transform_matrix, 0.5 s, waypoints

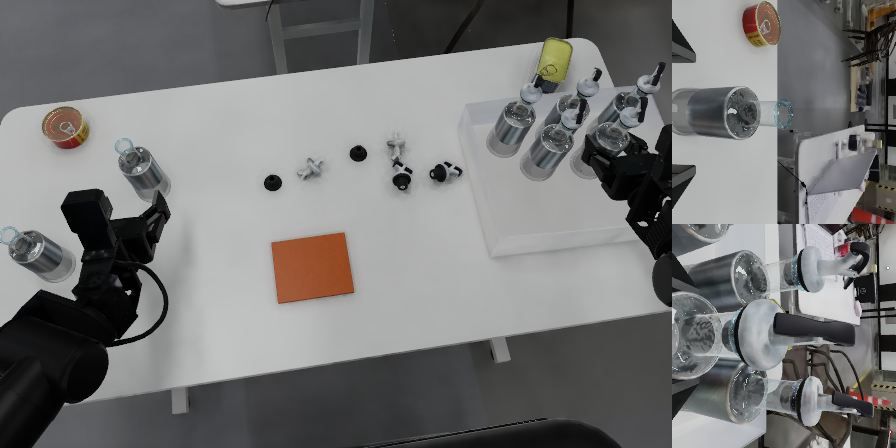R 555 -491 83, 91 -3 -40, -3 -100 -1, 58. L 553 306 107, 90 -2 -44, -2 -100 1, 75. Camera 161 39 879, 37 -6 -93, -15 -99 0
right matrix: 0.404 -0.033 0.914 0.555 -0.019 -0.999 -0.027 -0.491 0.915 -0.006 -0.404 0.083; gripper: 0.058
left matrix: 0.439 -0.017 0.898 0.553 0.002 -1.000 -0.020 0.306 0.898 0.010 -0.439 0.107; gripper: 0.075

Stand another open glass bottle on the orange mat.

right matrix: 0.403 -0.028 0.915 0.556 -0.021 -1.000 -0.021 -0.489 0.915 -0.011 -0.403 0.083; gripper: 0.017
left matrix: 0.430 -0.024 0.903 0.568 -0.010 -1.000 -0.021 0.307 0.903 0.000 -0.430 0.104; gripper: 0.076
